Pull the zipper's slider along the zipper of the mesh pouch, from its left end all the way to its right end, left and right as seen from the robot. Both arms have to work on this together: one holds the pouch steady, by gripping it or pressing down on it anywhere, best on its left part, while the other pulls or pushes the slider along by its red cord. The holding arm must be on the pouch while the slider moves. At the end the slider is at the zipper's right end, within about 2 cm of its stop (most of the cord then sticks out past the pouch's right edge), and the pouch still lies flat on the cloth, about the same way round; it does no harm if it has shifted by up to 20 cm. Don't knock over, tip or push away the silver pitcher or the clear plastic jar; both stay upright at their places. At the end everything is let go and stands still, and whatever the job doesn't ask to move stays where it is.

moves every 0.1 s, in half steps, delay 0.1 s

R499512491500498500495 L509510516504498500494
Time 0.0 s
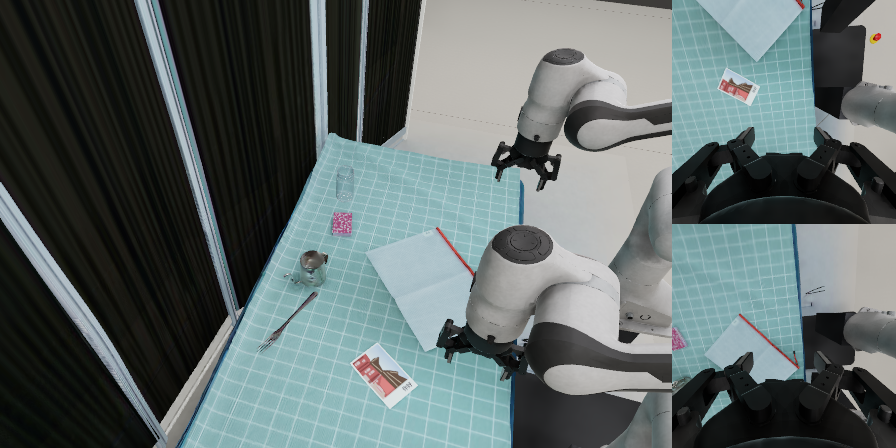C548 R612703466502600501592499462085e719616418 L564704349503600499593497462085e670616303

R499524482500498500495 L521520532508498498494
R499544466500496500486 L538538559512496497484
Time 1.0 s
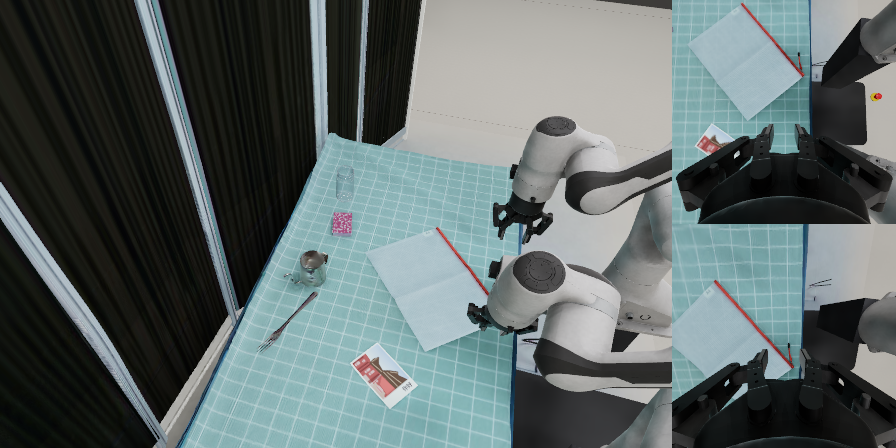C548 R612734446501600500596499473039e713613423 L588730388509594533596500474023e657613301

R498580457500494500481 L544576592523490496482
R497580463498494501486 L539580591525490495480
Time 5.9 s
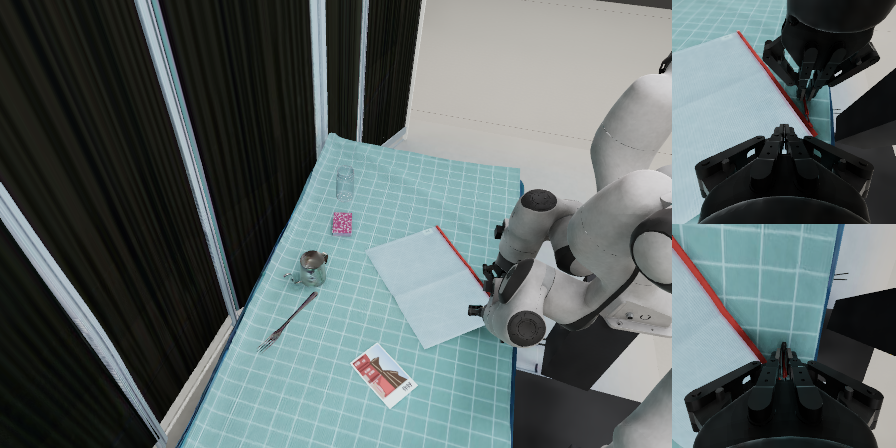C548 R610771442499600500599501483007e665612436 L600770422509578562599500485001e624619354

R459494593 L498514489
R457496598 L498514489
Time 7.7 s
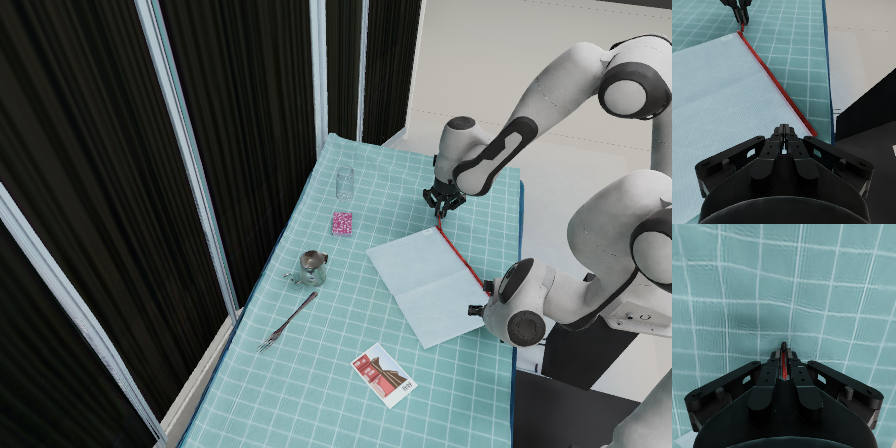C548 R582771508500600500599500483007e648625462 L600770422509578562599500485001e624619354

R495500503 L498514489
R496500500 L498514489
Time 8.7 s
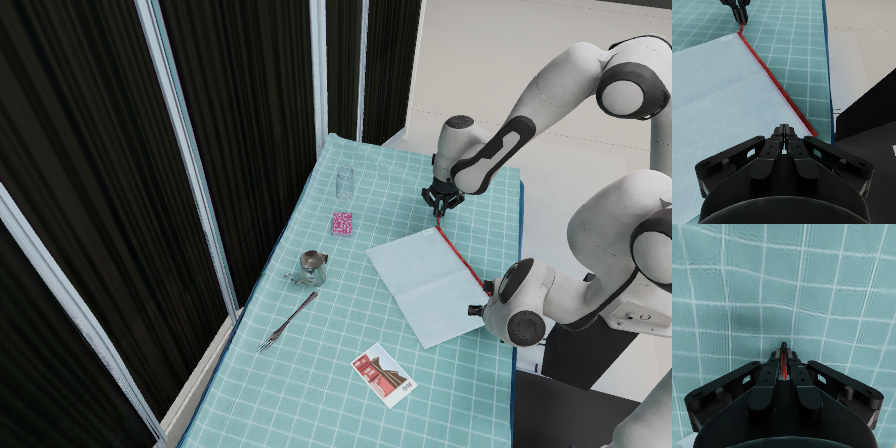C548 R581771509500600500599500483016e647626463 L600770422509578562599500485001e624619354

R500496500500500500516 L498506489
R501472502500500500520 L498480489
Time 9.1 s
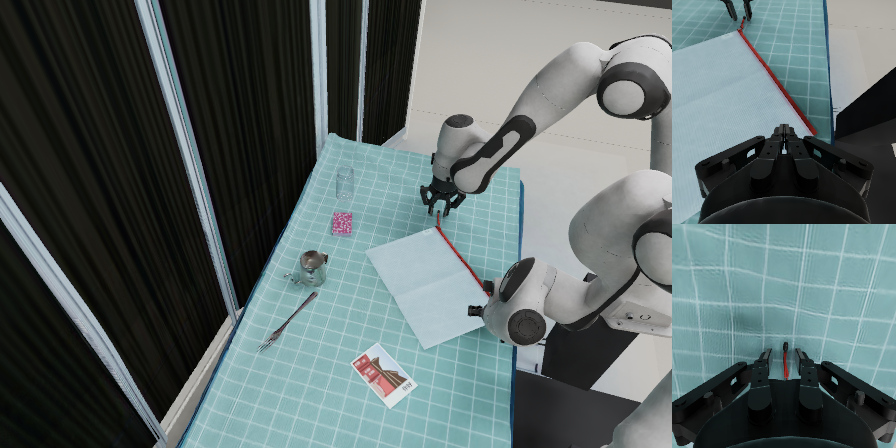C548 R581767509500600500599501483042e649624461 L600766421509579561599500485001e626616349

R505406497499500498516 L499406475499500498515
R503416498500500500527 L498418464499500498527
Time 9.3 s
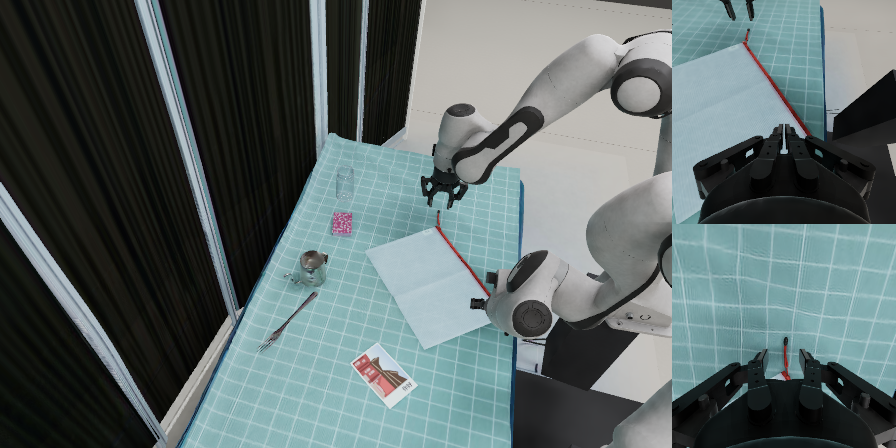C548 R581755509500600500599500483056e655619456 L599753418509579561599500486016e631611336

R504430500500500500521 L499434466500500500519
R505460497500500500520 L502460476497502499526
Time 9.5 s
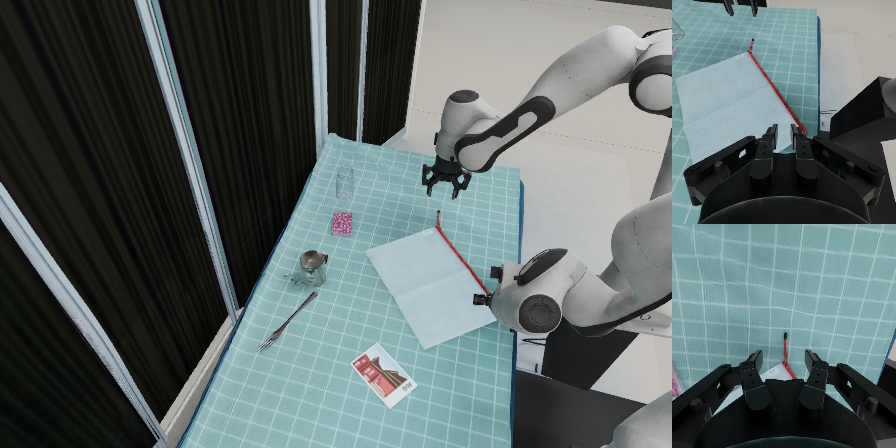C548 R581749509500600500599500483069e658617454 L599748416509579561599500486028e633610329

R503470498500500500511 L501474486497502499518
R502486499500500500508 L501490495499500498510
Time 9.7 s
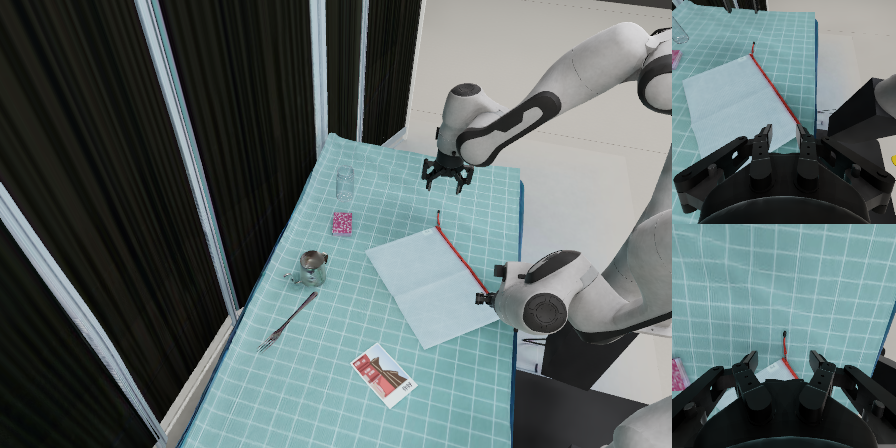C548 R581747509500600500599500483077e659616453 L599745414509579561599500485044e635609325

R503494501
hold
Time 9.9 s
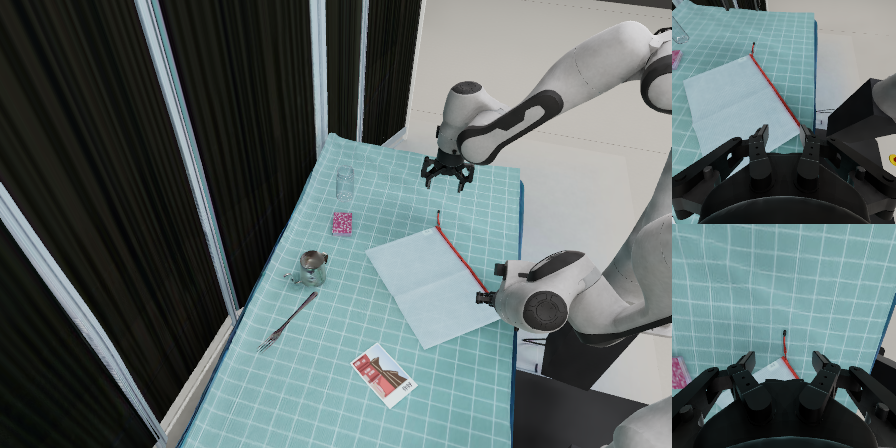C548 R581746509500600500599500483080e660616453 L599745414509579561599500486046e635609324

hold
hold
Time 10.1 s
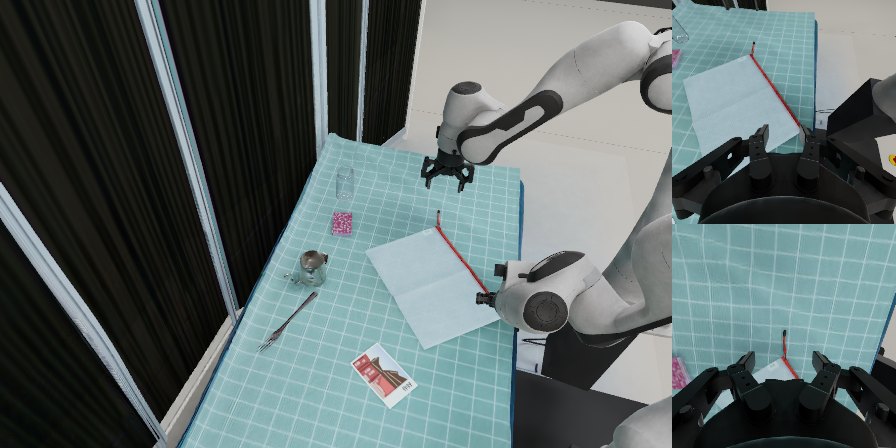C548 R581746509500600500599500483080e660616453 L599745414509579561599500486046e635609324

hold
hold
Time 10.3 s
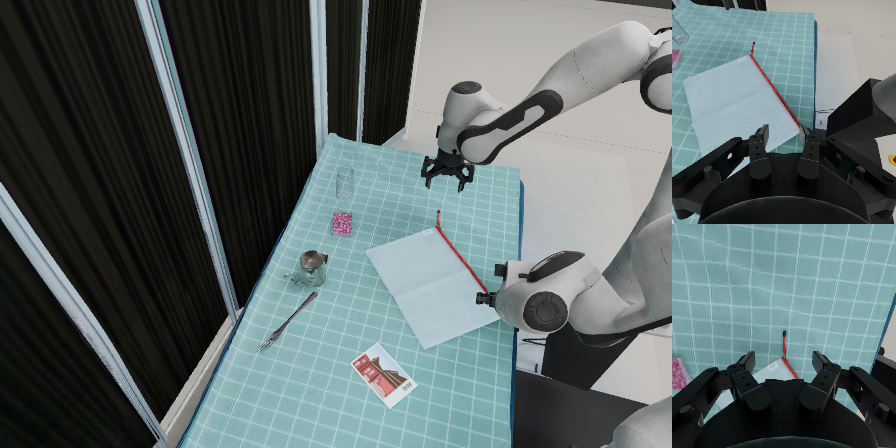C548 R581746509500600500599500483080e660616453 L599745414509579561599499486046e635609324

hold
hold
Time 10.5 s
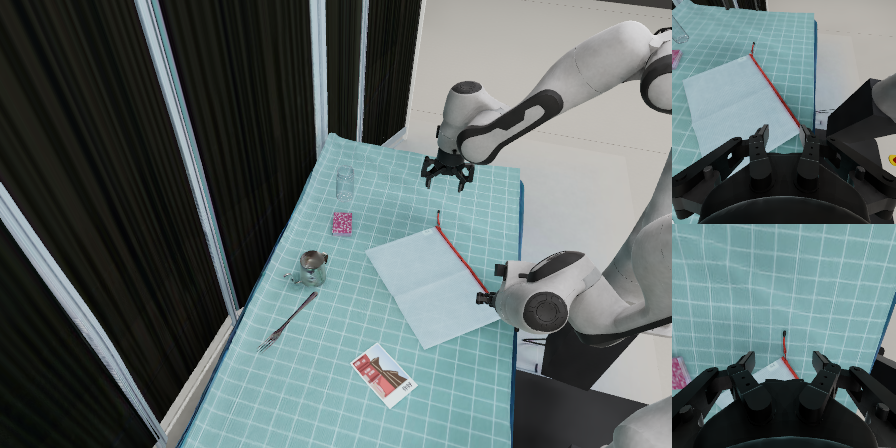C548 R581746509500600500599500483080e660616453 L599745414509579561599499486046e635609324

hold
hold
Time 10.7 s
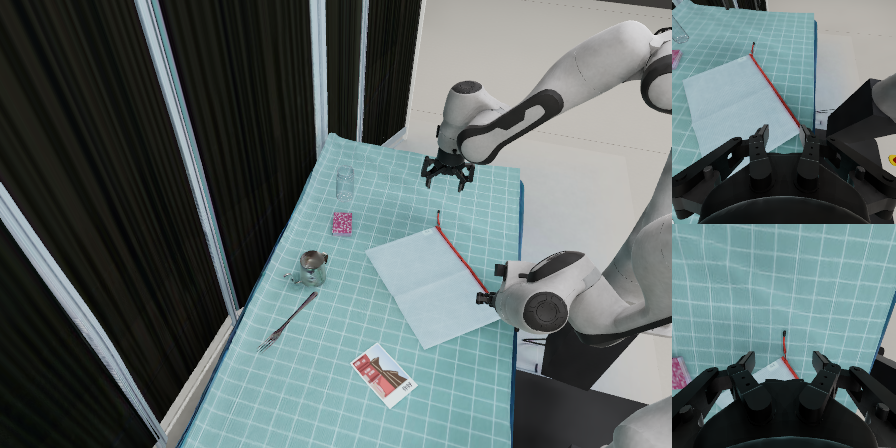C548 R581746509500600500599500483080e660616453 L599745414509579561599499486046e635609324

hold
hold
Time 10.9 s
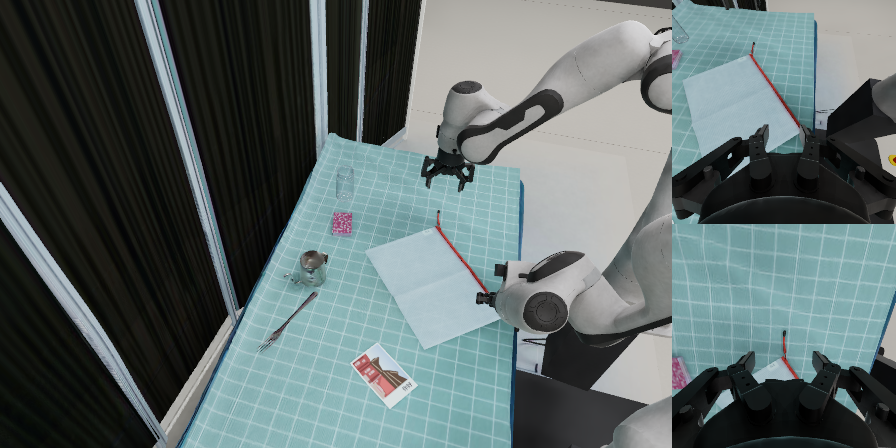C548 R581746509500600500599500483080e660616453 L599745414509579561599499486046e635609324

hold
hold
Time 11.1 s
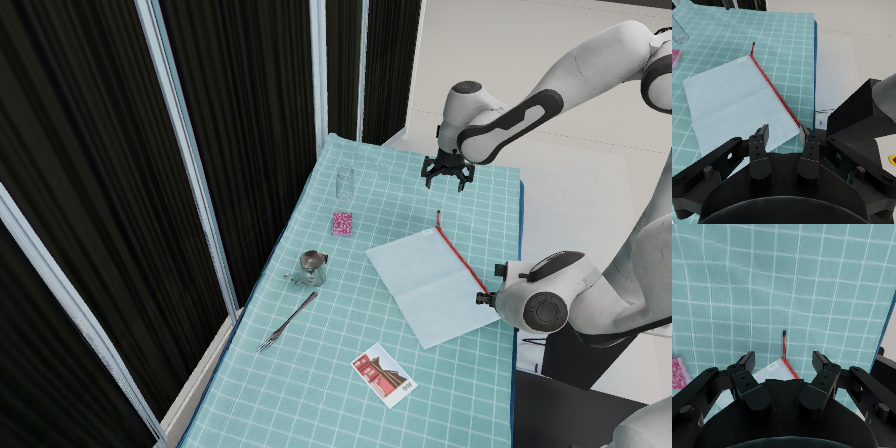C548 R581746509500600500599500483080e660616453 L599745414509579561599499486046e635609324

hold
hold
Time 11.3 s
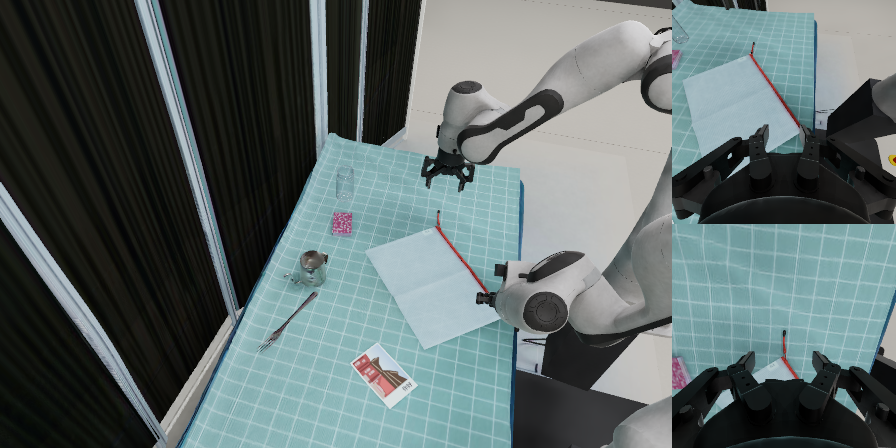C548 R581746509500600500599500483080e660616453 L599745414509579561599499486046e635609324

done
